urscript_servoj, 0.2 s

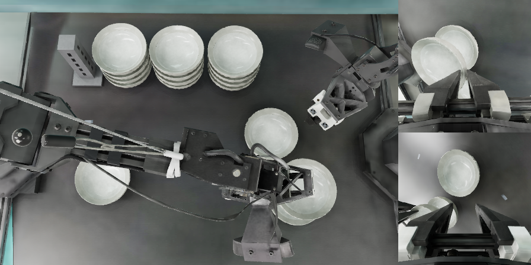R joints -27 -26 51 25 53 7, 55 -220 142, -16 38 -91, 64 -66 -39, 38. L joints -10 40 -34 5 62 79, -87 -141 121, 1 -38 -92, 0 92 -38, 9. Camera -162 -4 799, 26 1 -96, 1 -100 -1
servoj([-0.4780, -0.4596, 0.8848, 0.4278, 0.9212, 0.1241]) # right
rq_move(106) # right
servoj([-0.1660, 0.7012, -0.5868, 0.0907, 1.0784, 1.3716]) # left
rq_move(221) # left

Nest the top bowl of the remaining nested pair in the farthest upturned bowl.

servoj([-0.5583, -0.2534, 0.9142, 0.5376, 0.7907, 0.1062]) # right
rq_move(107) # right
servoj([-0.1734, 0.6952, -0.5856, 0.0819, 1.0729, 1.3805]) # left
rq_move(255) # left
